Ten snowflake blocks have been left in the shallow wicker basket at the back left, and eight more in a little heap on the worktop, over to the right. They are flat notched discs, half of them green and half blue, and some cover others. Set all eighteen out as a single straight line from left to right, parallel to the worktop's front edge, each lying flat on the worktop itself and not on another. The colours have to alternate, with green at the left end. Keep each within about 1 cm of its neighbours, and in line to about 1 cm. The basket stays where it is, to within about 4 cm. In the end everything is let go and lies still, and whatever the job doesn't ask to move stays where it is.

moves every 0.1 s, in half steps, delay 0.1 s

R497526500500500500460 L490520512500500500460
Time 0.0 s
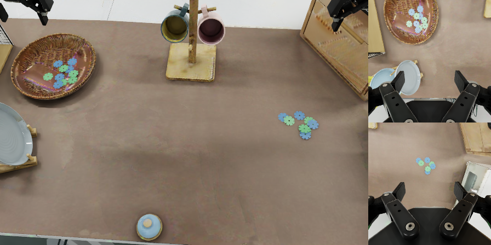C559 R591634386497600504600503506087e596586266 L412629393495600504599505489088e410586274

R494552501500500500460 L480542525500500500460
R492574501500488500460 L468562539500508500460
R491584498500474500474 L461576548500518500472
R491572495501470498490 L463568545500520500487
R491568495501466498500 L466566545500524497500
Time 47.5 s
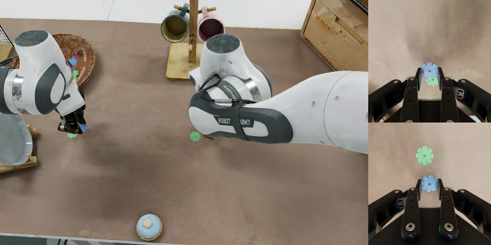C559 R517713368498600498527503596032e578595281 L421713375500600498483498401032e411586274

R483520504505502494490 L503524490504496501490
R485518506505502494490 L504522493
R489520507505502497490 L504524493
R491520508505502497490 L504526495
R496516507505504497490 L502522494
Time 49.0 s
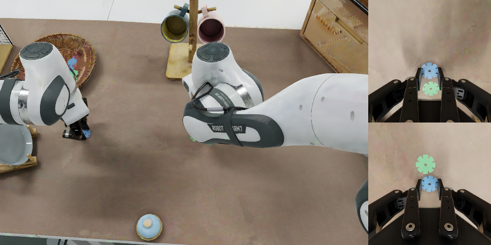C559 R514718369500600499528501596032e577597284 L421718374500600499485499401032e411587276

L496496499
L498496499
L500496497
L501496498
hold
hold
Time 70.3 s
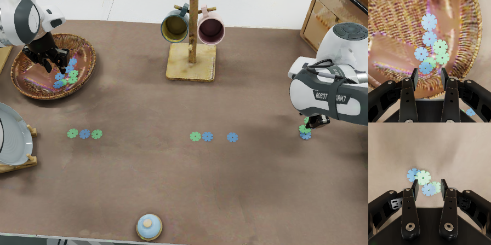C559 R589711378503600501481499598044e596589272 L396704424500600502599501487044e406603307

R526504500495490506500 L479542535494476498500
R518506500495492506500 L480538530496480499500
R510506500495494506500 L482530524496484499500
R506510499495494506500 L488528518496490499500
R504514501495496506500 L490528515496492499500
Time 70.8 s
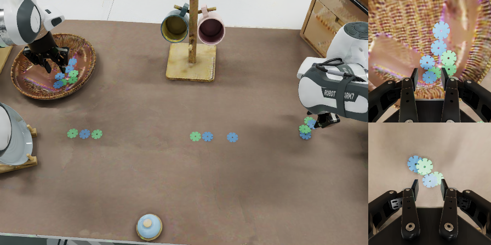C559 R593712378503600501477500597044e597589273 L394708427500600501600500496044e405607311

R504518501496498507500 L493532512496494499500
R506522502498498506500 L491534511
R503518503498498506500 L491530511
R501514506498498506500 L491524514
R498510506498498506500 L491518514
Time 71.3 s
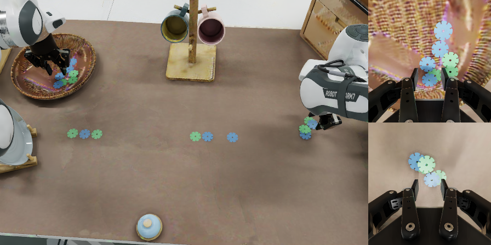C559 R594714377503600500477501597044e597589273 L394710427500600500600500497044e405608312

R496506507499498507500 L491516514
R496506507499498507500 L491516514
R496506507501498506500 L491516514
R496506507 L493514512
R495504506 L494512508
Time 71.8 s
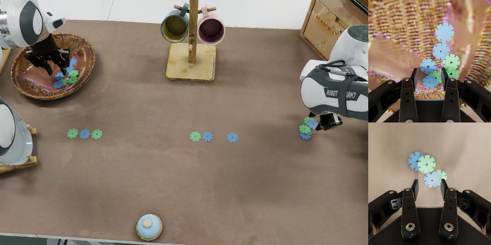C559 R594714377501600500477500597044e597589274 L394712428500600500600500498044e405609313

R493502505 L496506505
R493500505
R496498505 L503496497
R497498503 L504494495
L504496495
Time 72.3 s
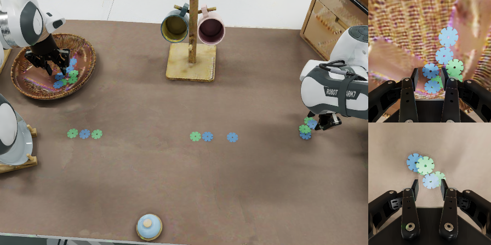C559 R593714378500600500476500597044e598590275 L393713429500600500600500498044e405611315

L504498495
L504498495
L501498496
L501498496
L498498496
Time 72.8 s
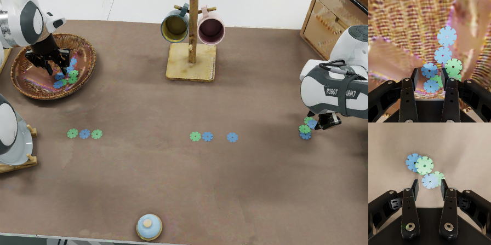C559 R593714378500600500476500597044e598590275 L393713429500600499600500498044e405611315

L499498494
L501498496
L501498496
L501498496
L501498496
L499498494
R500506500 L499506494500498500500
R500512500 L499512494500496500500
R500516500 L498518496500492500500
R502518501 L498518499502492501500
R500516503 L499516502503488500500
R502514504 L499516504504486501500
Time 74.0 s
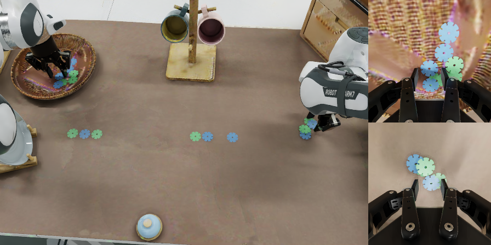C559 R593717377500600499476501597044e598590276 L393715427501600497600499503044e405611315

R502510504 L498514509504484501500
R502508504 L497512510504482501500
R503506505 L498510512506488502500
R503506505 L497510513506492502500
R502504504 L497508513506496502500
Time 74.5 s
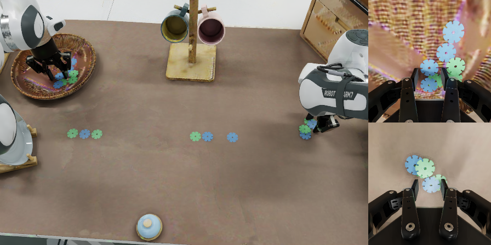C559 R593718378500600499476501597044e598591277 L394716426501600497599499511044e405611315

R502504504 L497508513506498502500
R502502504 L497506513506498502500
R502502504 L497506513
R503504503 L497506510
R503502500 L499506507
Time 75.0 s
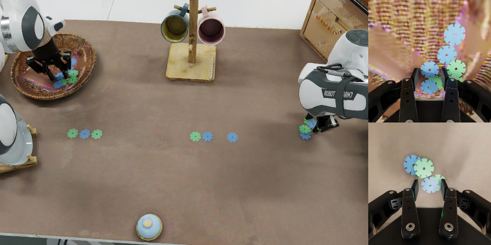C559 R593718378499600500476500597044e598591277 L393716427501600499599500512044e405611315

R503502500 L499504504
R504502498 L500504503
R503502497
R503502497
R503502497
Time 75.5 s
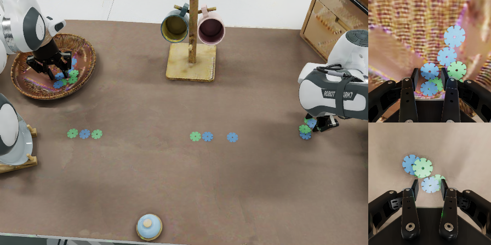C559 R593718379500600500476500597044e598591277 L393716428500600500599500512044e406611315

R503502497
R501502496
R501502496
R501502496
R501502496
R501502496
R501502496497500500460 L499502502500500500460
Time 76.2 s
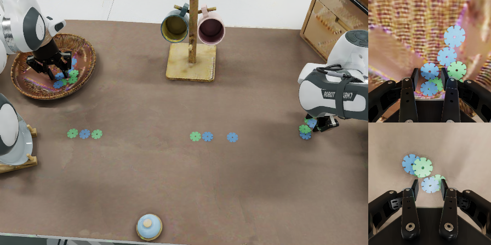C559 R593718379500600500476500597044e598591277 L393716428500600500599500512044e406611315

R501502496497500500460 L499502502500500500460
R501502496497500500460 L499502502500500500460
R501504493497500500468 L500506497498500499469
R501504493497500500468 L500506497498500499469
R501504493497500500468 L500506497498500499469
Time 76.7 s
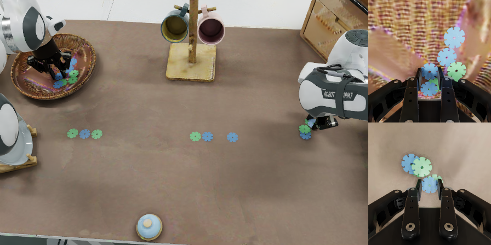C559 R593718379500600501476499597032e598591276 L393716428500600500599500512031e405611315

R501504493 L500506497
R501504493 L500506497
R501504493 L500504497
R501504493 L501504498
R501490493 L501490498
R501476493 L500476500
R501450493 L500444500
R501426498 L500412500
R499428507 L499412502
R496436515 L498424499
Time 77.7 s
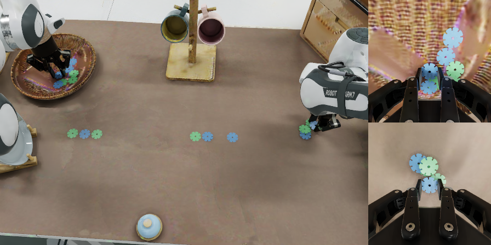C559 R594715376501600497477503597032e598590275 L393712429501600500599499512031e405611315

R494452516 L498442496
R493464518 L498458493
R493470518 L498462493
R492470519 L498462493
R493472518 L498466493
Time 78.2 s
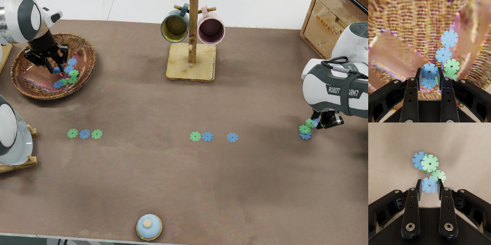C559 R594711376501600498477502597032e597589273 L393708429501600500599499512031e405609314

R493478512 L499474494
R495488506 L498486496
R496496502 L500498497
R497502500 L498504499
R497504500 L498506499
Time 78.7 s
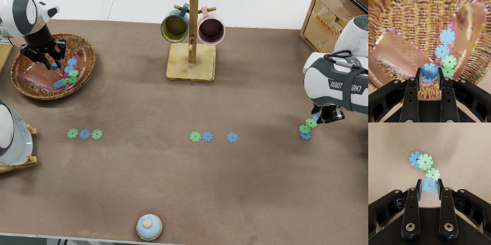C559 R594708378500600500477500597032e597588272 L393704428501600500599499512031e405608312

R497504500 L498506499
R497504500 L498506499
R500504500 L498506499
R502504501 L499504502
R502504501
